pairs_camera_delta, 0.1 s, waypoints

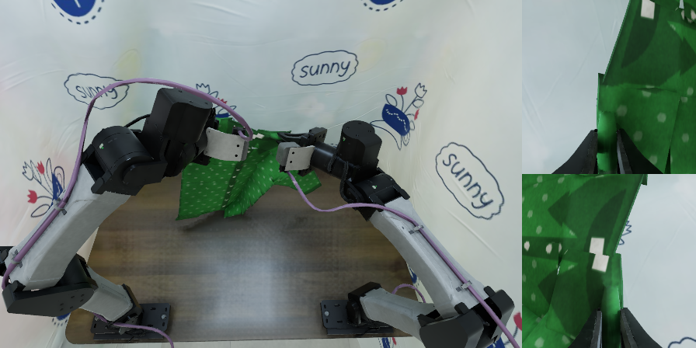R 50 -82 642, -77 -42 48, 16 -85 -50, 11. L -104 -105 572, 19 -44 88, -20 86 47, 11. Camera 880, 3 -56 -83

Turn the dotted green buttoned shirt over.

R: position x=+3 y=-51 z=-21 rotation rx=+10.3 ry=+3.4 rz=+6.0 grip=-11 | L: position x=+3 y=-51 z=-29 rotation rx=+11.3 ry=+5.2 rz=+5.2 grip=-11
